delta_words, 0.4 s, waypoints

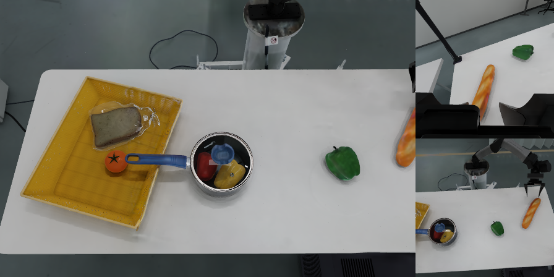R 660 748 490, -12 50 -86, -94 22 26, 74. Camera 853, 0 91 41, 100 0 0

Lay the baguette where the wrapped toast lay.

R left 1 down 16 near 13 tipnear 1 cw 2 tipright 2 close 1
